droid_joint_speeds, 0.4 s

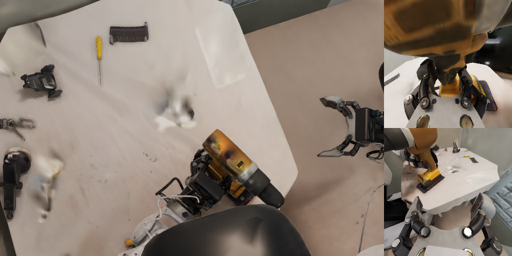R joints -59 -11 13 -76 -68 -34 -65, 299 -329 133, 37 91 -20, 92 -38 -1, 119. L joints 79 -74 -28 -81 91 6 25, 299 -124 121, 53 -85 3, -82 -53 -23, 50. Camera 188 -1 1291, 16 -5 -99, -30 -95 0

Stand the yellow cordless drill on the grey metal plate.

[0.00, 0.00, 0.00, 0.00, 0.00, 0.00, 0.00, 0.00, 0.00, 0.00, 0.00, -0.02, 0.01, 0.02, -0.01, 0.46]
